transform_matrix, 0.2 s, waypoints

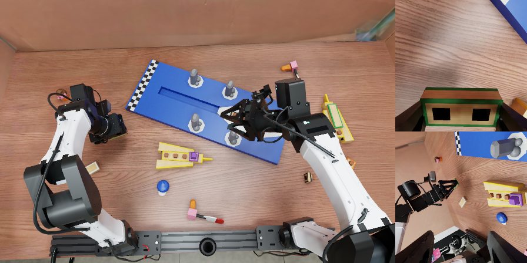R 309 -62 255, 25 80 -54, -32 -46 -83, 52. L 352 299 82, 16 -17 -97, 26 -94 20, 63. Camera 32 32 909, 36 -1 -93, -4 -100 0
right matrix: 0.915 -0.316 0.251 0.309 -0.379 -0.458 0.804 -0.062 -0.139 -0.831 -0.538 0.255; gripper: 0.052
left matrix: 0.952 0.263 0.156 0.352 0.288 -0.943 -0.166 0.299 0.104 0.203 -0.974 0.082; gripper: 0.063

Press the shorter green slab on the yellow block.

right matrix: 0.876 -0.434 0.210 0.316 -0.396 -0.399 0.827 -0.062 -0.275 -0.808 -0.521 0.263
left matrix: 0.951 0.154 0.267 0.353 0.236 -0.922 -0.307 0.259 0.199 0.355 -0.913 0.112; gripper: 0.049
